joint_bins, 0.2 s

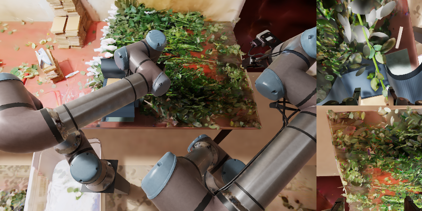R joints 45 -127 110 -95 -70 -40, 378 -365 1214, 50 -1 -87, 1 100 -1, 88. L joints 41 -93 105 -91 -74 -124, 429 127 1025, 10 32 -94, -96 28 0, 43. Camera -127 3 1795, 47 2 -88, 4 -100 0

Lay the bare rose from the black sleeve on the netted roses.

128 128 128 128 128 128 255 128 140 132 117 122 107 123
